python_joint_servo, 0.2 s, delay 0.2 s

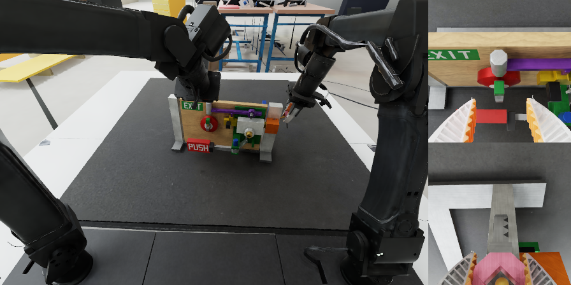R joints 7 116 104 -76 -15 102, 396 -222 160, 3 26 -97, -99 16 1, 30. L joints -44 92 80 -39 -25 -27, 351 34 247, 69 -12 -71, -16 -99 0, 31. Camera -123 -2 487, 76 2 -65, 2 -100 0
right.servo_j([0.126, 2.023, 1.815, -1.333, -0.256, 1.772])
right.gripper.move(0.030)
left.servo_j([-0.761, 1.602, 1.390, -0.675, -0.429, -0.474])
left.gripper.move(0.031)

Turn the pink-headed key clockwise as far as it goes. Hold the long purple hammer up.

right.servo_j([0.096, 2.007, 1.761, -1.266, -0.374, 1.729])
right.gripper.move(0.014)
left.gripper.move(0.032)
